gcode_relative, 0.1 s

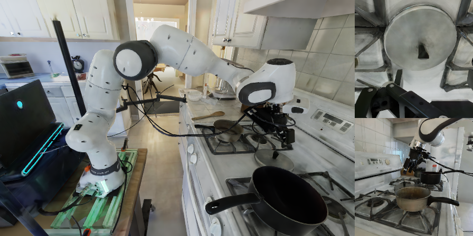R 762 -13 120, 34 7 -94, -13 99 2, 83. Camera 322 -503 496, 2 88 -48, 100 -2 1

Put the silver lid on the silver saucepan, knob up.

G91 G1 X0.0 Y0.0 Z0.0 A0.0 B0.0 C0.0 S82.9
